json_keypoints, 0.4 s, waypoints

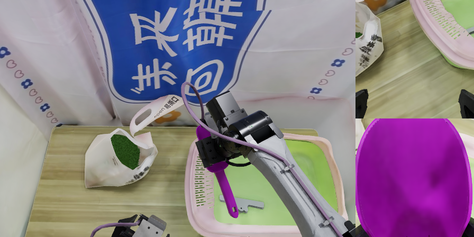R 336 -85 232, 15 21 -97, 41 -90 -13, 66. L 134 70 205, 70 -25 -67, -43 -90 -11, 89. Camera 71 -5 943, 45 3 -89, 6 -100 0
{"right": {"points": [318.1, -110.3, 348.3, 318.4, -46.3, 238.1, 353.6, -123.6, 226.6]}, "left": {"points": [50.0, 100.6, 285.4, 110.5, 21.6, 199.3, 157.0, 118.9, 210.9]}}

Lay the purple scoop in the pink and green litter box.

{"right": {"points": [329.5, -166.6, 282.3, 314.1, -145.2, 163.1, 354.9, -163.2, 163.0]}, "left": {"points": [51.1, 103.2, 276.6, 110.7, 27.4, 186.6, 157.8, 125.0, 202.2]}}
